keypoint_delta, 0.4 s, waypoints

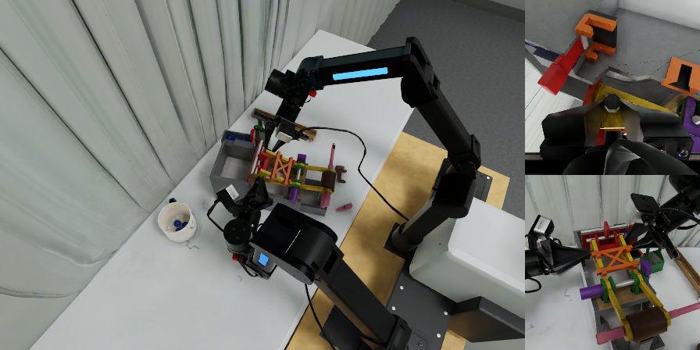R 10 722 519, -44 66 -60, 89 40 -22, 20. L -17 730 410, 24 1 97, -59 80 14, 23. Camera 874, -1 86 52, 100 1 0

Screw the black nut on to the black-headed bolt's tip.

R500500500517507495482491503 L501498501503462499491534502
